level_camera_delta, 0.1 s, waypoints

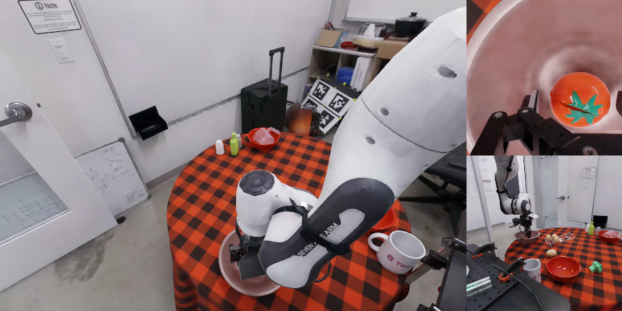R 33 644 290, 0 100 0, -98 0 -18, 78. Camera 674, -3 63 78, 100 5 0

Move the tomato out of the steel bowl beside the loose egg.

R495505503500500500460
